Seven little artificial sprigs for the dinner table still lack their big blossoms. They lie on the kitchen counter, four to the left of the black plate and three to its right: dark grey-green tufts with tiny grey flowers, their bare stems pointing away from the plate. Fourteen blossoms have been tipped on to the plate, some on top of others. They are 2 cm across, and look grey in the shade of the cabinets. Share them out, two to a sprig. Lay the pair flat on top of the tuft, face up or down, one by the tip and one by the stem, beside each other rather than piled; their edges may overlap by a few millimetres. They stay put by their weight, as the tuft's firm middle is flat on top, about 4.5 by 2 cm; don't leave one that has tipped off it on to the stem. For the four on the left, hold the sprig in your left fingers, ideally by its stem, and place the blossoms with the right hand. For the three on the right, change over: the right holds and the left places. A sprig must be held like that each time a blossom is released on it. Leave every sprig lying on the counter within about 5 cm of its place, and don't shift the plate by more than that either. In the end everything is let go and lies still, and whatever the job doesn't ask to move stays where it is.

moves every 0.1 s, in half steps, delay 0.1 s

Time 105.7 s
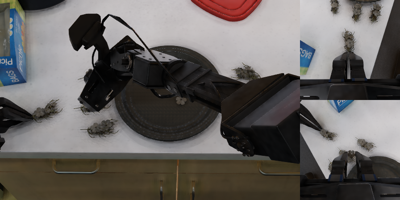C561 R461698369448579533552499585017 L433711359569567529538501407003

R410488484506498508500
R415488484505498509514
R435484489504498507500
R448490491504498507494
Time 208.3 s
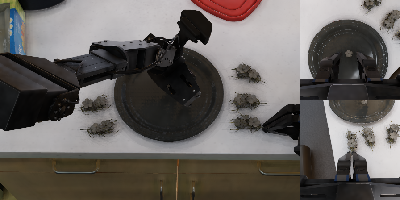C561 R549710351428567519525500597003 L508707375530591530559507420037

L498504501
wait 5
L501506497
L503512496
L501512497
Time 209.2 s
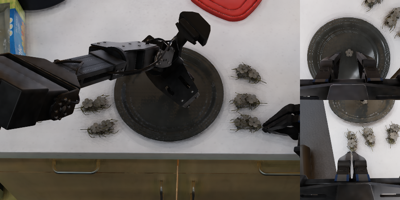C561 R549710351428567519525500597003 L508708375530591529559507420037

L500514500
L502514499
L502518499
L502512499
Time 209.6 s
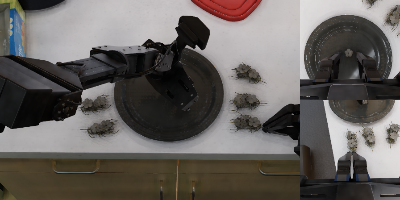C561 R549710351428567519525500597003 L508711374530591529559507420037

L503504501
L501504497
L501504497
hold
L500504496
L500504496
L498504496
